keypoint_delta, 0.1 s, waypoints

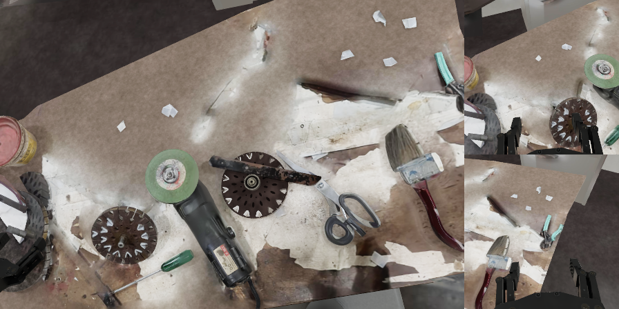R 353 565 180, -42 59 69, 85 0 53, 66. L -494 592 32, 10 62 78, 99 0 -13, 66. Camera 850, -21 94 26, 97 22 0

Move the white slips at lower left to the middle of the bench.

R482523534509496508492495497 L500525539501495501522499503
